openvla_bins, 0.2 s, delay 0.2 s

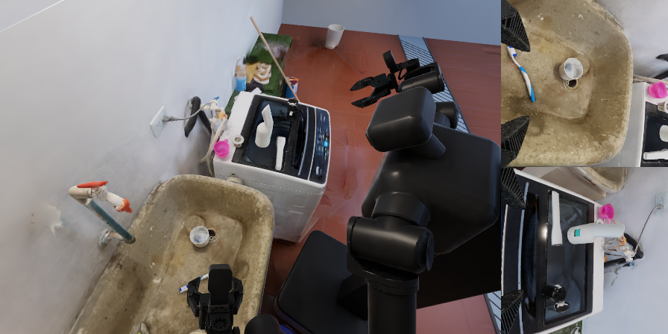R 426 -299 1041, -79 23 57, 19 -79 59, 95. L -103 317 677, -18 -7 98, 98 5 18, 80. Camera 1018, 0 -61 -79

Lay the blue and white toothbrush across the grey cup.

128 128 128 128 128 128 255 115 138 155 105 151 165 168
